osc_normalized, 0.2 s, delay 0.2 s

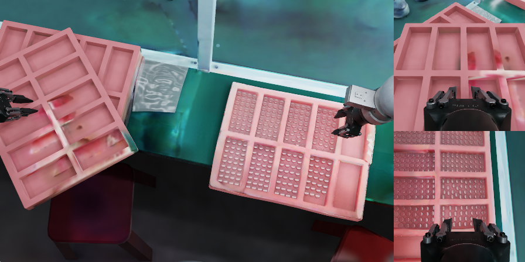R 559 -216 103, 8 22 -97, 100 -3 8, 42. L 445 579 104, 38 -43 -82, -74 -67 0, 31. Camera 102 57 1249, 30 6 -95, 21 -98 0

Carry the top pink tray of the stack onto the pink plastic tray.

[-0.091, 0.266, 0.090, 0.083, 0.020, 0.008, 0.16, 0.004, 0.004, -0.003, 0.000, 0.000, 0.000, 1.00]
